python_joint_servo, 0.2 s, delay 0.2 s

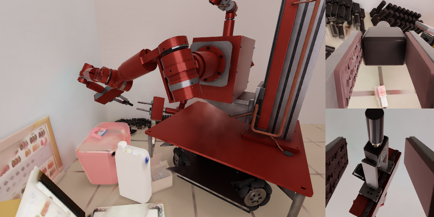R joints -35 102 97 44 -36 -86 122, 534 0 256, 75 62 21, -24 56 -80, 41. L joints -159 -97 120 -17 -82 74 46, 585 81 301, 0 -83 -56, -77 -36 53, 29. Camera -204 735 611, 55 -76 -34, -81 -59 0
right.servo_j([-0.611, 1.772, 1.697, 0.772, -0.623, -1.503, 2.121])
right.gripper.move(0.041)
left.servo_j([-2.771, -1.693, 2.102, -0.295, -1.433, 1.289, 0.809])
left.gripper.move(0.029)

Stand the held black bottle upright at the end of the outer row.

right.servo_j([-0.595, 1.782, 1.703, 0.742, -0.609, -1.434, 2.135])
right.gripper.move(0.035)
left.gripper.move(0.000)
